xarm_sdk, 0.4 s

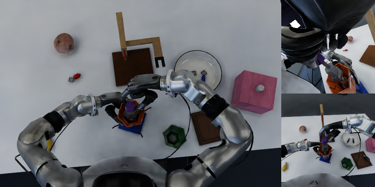R 224 -12 238, -64 39 -66, -47 -88 -6, 25, tips -12 -77 136, -11 -115 134, 0 -77 86, 15 -79 83, 27 -83 74. L 223 1 88, -65 -57 -50, 66 -75 0, 68, tips -6 58 136, -9 142 130, 6 81 79, 21 84 75, 35 84 71. Camera 69 -38 956, 26 0 -97, -1 -100 0
right.set_servo_cartesian([224.0, -12.1, 238.0, -174.7, 48.9, -24.4])
right.set_gripper_position(235)
right.move_thumb(-12.0, -77.4, 136.0)
right.move_index(-11.4, -114.8, 134.3)
right.move_middle(0.3, -76.6, 86.0)
right.move_ring(15.1, -79.3, 82.6)
right.move_little(27.1, -83.1, 73.8)
left.set_servo_cartesian([223.2, 0.6, 88.5, -179.5, 59.7, 42.0])
left.set_gripper_position(638)
left.move_thumb(-6.4, 58.3, 136.0)
left.move_index(-9.3, 141.9, 129.9)
left.move_middle(6.2, 80.6, 79.4)
left.move_ring(20.6, 83.5, 75.4)
left.move_little(35.4, 83.9, 70.8)

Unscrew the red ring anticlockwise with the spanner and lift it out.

right.set_servo_cartesian([221.4, -11.9, 201.8, -175.2, 48.5, -24.4])
right.set_gripper_position(110)
right.move_thumb(-12.0, -76.9, 136.2)
right.move_index(-11.4, -114.5, 134.3)
left.set_servo_cartesian([223.1, 0.6, 88.4, -179.3, 59.7, 42.2])
left.set_gripper_position(674)
left.move_thumb(-6.2, 58.9, 136.0)
left.move_index(-9.1, 141.3, 130.1)
left.move_middle(6.1, 80.7, 79.2)
left.move_ring(20.6, 83.5, 75.5)
